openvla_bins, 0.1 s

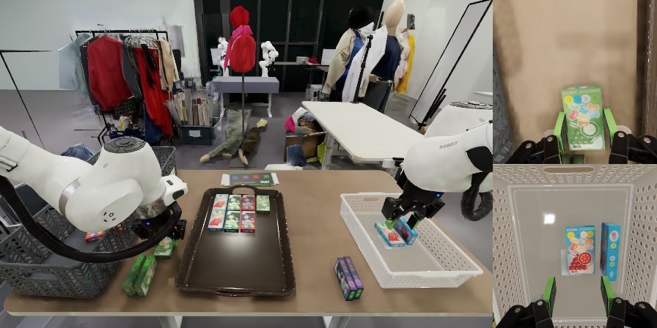R 430 170 613, -1 82 58, 100 -1 2, 58. L -230 225 627, -1 76 64, 100 1 0, 45. Camera 532, 0 -86 -51

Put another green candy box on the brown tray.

128 128 128 128 128 128 174 128 123 125 128 128 128 134
